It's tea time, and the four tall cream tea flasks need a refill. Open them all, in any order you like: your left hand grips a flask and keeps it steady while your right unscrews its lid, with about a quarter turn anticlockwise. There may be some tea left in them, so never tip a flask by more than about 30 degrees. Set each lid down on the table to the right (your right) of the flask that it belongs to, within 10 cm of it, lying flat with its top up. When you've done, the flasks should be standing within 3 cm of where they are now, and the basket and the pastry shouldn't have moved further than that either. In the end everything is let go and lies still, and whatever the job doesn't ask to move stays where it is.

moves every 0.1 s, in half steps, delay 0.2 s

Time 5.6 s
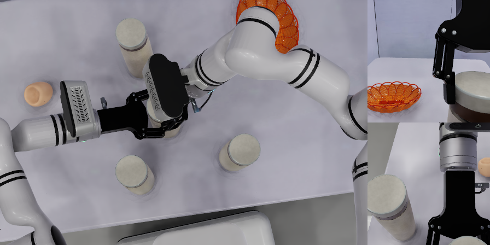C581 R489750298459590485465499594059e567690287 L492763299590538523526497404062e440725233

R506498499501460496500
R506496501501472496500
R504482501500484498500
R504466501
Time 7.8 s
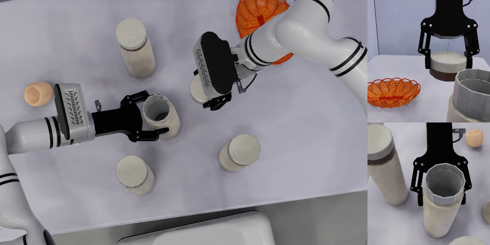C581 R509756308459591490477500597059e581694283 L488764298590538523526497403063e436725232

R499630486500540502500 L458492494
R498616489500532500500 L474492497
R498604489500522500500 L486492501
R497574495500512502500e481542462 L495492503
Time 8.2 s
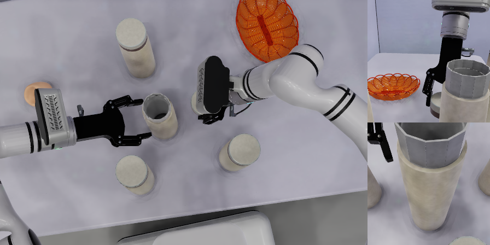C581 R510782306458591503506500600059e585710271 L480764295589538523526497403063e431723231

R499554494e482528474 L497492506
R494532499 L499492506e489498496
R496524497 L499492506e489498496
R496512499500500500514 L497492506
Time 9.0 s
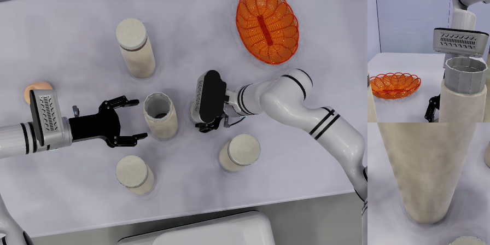C581 R509798306458591506513500599062e582718264 L479764295589538523526497404063e429722231

L501492504
L501492504
L501492504
L501492504
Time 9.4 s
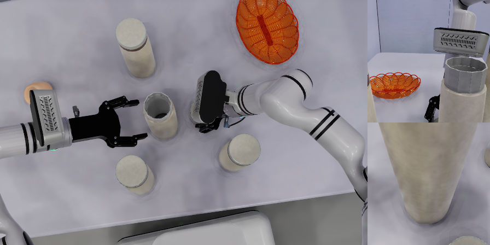C581 R509799306458591506513500599063e582718264 L479764295589538523526497404063e429722231

L501494504
L501494504
L501496504
L501494504
L501494504
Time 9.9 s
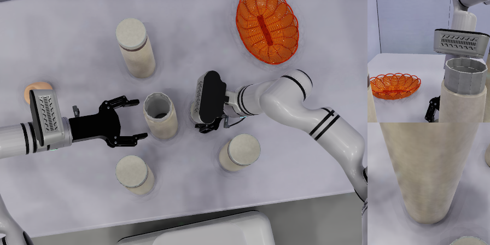C581 R509799305458591506513500599063e582718264 L479763295590538523526497404063e429722231

L500496502
L502496502
L502496502
L502496502
L502496502
L500496502
L500496502
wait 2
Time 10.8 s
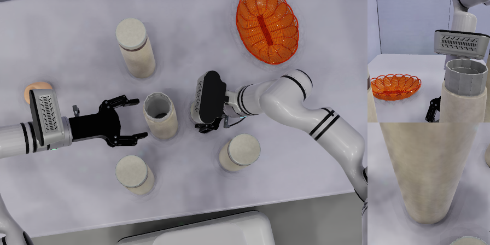C581 R509799305458591506513500599063e582718264 L479763295590538523526497404063e429722231

R510480500 L493498505500496498500
R520458500 L485496505501494496500
R525448509500506500500 L474498507501490496500
R520448512500510500500 L470498511503486496500
R504434533501524504500 L468498517503484496500
R492420555501540506500 L470498519501484494500
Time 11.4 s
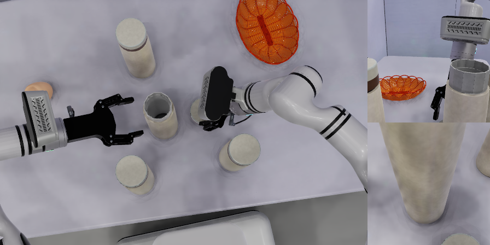C581 R512790306458590507516500599063e585716264 L476763297589536528531497405063e428722229

R482408564505546507500 L473496524503482494500
R477404561507548505500 L476496528503480494500
R472406550507550505500 L484496534501480494500
R466406539507550505500e438496527 L487498538501478492500
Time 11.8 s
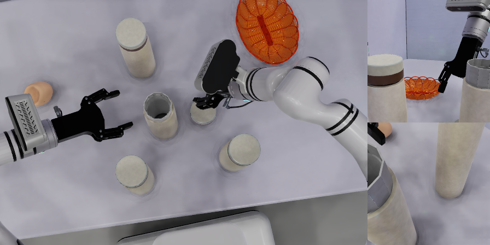C581 R510773317457588521546501589063e584714267 L470762301586532539542498409063e428724227

R459410525507548505500e420496528 L488496541505476493500
R450414515509548506500 L489496539503478492500
R440422505509548504500 L491496539503478492500
R433428500510548502500 L489496539503478494500
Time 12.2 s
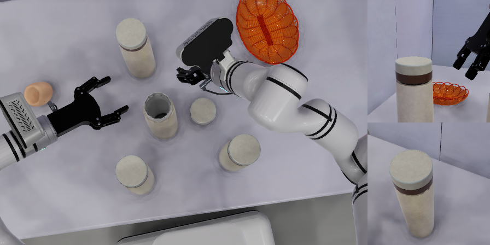C581 R503755324466585540577501564063e571712273 L467761309580528553555497417063e431726224

R424442494510548502500 L491496535503480494500e514512480
R418450493512550502500e370434509 L492496533503480494500e512510480
R414462490512548500500e372424497 L491498525503484496500
R415464496513544496500 L494500521503488496500
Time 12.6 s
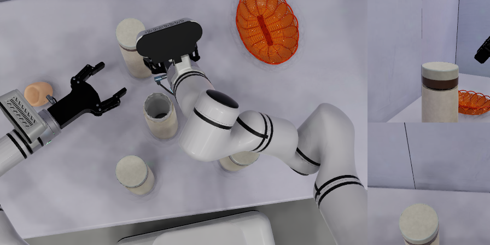C581 R490742325482581555596502528063e547705276 L464760316572524565567497426063e435728222

R432476495509532498500 L497498518503490496500
R444482494508520499500 L495498513503492496500
R474490497504512499500 L499498506
R487492495e488476500 Le495500493
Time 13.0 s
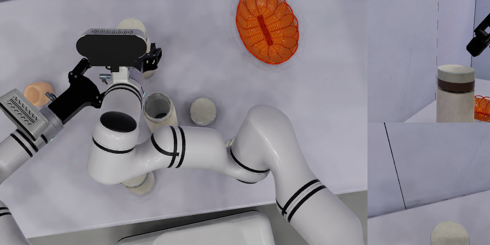C581 R476737325501578563600501498063e525692272 L463760320567521571573497432063e437729220

Re501486508 Le493500493
L494500501
L496500501
hold
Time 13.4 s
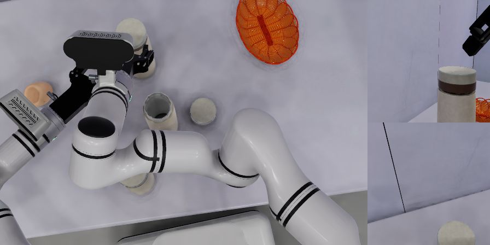C581 R474737324503577564600500495063e521687270 L463760321567520572573497432063e437730219

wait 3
R500512512 L513502517
R500522522 L527504531
R504536531 L548500548
R504544535e512498512 L557500557
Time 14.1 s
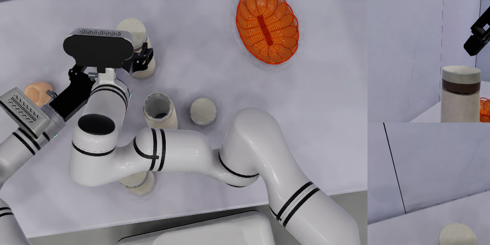C581 R474737325503577564600500495063e521687271 L463761322566520572574497433063e437729220

R504544533e510492512 L552496550
R504534531 L540496538e500490522
R502526523 L526498525e494494513
R501522514 L511498516
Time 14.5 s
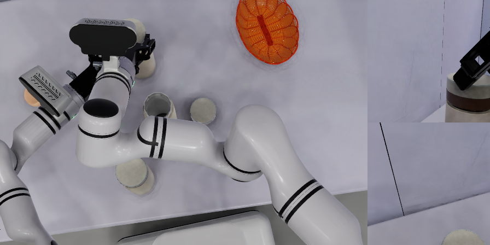C581 R474745333503577564600500495063e523687272 L473761333566520572574497433063e440728227

R499514508e503488507 L504498509500500502460
R499510504e502484509 L501498504500500502460
R499502504 L502498500500500500460
L502498500500500500460
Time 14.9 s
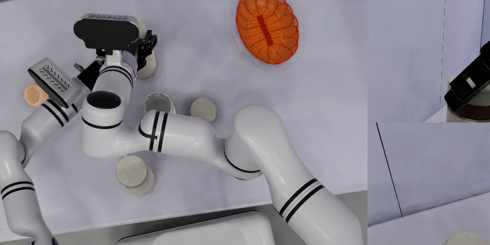C581 R475750335503577564600500495063e523687273 L476761335566521572574497433061e439727229

L502498500500500500460
hold
hold
hold
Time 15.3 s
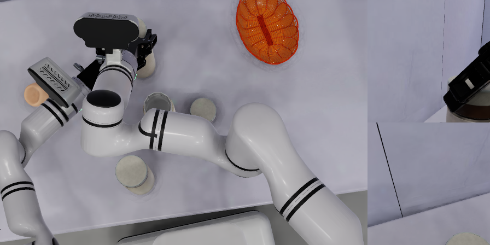C581 R475750336503577564600500495063e523686273 L475761336566521572574497433061e439727229

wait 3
R500500502500498500494
R501500506500498500494
R499500504500490500487
R498498502500480500487
R498500502500464500494 L502498498
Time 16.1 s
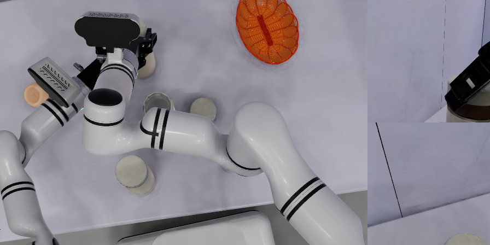C581 R475750336503577564600500495060e524686273 L475761336566521572574497433061e439727229

R498500502500454500494e589510549
R500502502500448502494e603506548
R500500502500442502504
R499500504499442504500
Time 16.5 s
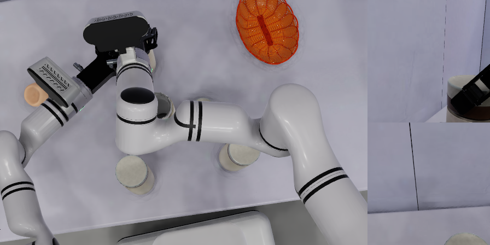C581 R474750336485577563597499524059e539689281 L475761336566521572574497433061e439727229

R500500502499442504500
R500498502499444504500 L504498499
R500498500498444502500 L504498499
R500498500498444502500 L504498499
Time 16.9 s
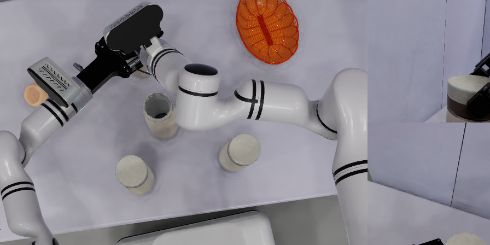C581 R474750336460577550577499564059e558689287 L475761336566521572575497433061e439727229

R500498500497446504500e533498500
R500498500495448503500e509504498
R498500500495448503500
R498496500495458503500
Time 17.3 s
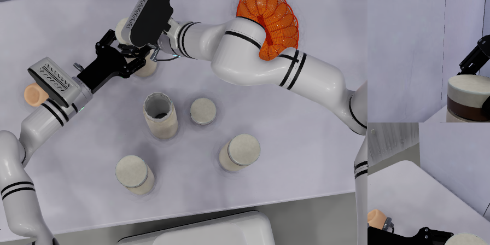C581 R473750335443577528541498591059e568687288 L475761336566521572574497433061e439727229

R498494500496470501500
R498476502498486500500
R496460501
R495452503
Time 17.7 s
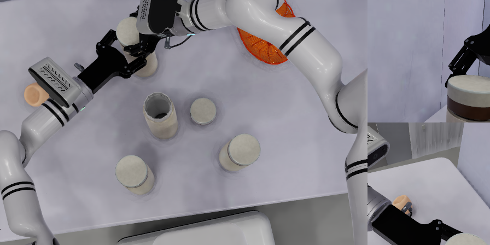C581 R474749335437577508514500599059e563686289 L476761336566521572574497433061e439727229

R497454504
R497470504
R498486502
L496502501
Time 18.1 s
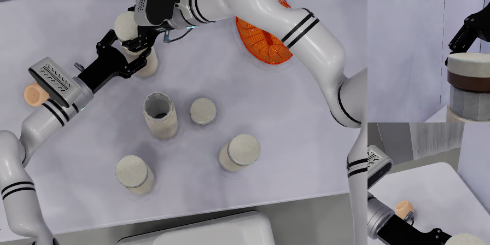C581 R474741335437577508514501599059e562682290 L476761335566521572574497433061e439727229

L496502501
L496500501
L496500501
L496500501
L496500501
L496500501
L496500501
L496500501
L496500501
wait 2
R525492498500502500500
R549484499500504500500
R581488503500508500500 L500500502500500500514
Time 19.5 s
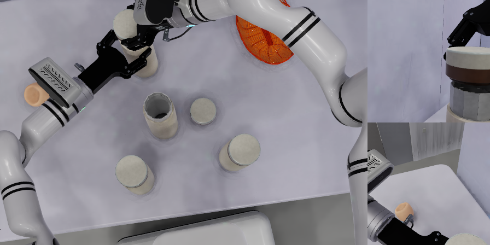C581 R474740335436577508514500599059e564681290 L476761335566521572574497433061e439727229

R595490501500512500500 L500500502
R587524502500512500500
R569552503500510500500 Le484498497
R547592499500512500500 L496502497e483498495
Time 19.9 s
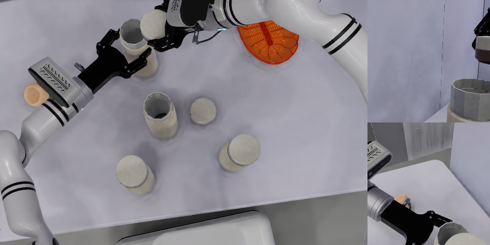C581 R488738334437576512519500598059e578683288 L476760336566521572574496433063e439727229

R533616500500514500500 L491504494
R517632497498514500500 L484504487
R504628499498514500500 L483504481
R492628501500514502500e466580465 L473506471
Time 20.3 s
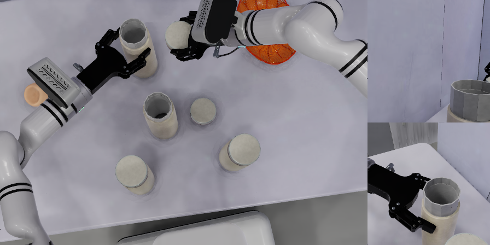C581 R497753334438577517526500597059e586691283 L475760335566521572574497433063e437727228

R484628501500514502500e452578465 L466506463
R480616496498510502500 L466508463e473502469
R480600496498506502500 L471506468e473500471
R486572497498506502500 L477504480
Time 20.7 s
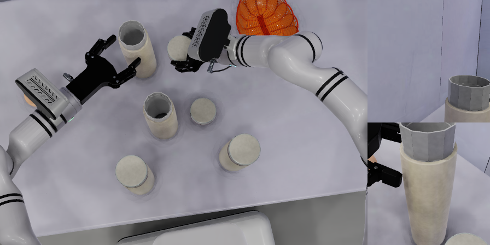C581 R497782336441577524536499593059e579706276 L470760329567520572574497433063e435728223

R487548495 L486504487
R490528498 L499502492
R492520499 L501502496
R494510499500500502514 L500504498
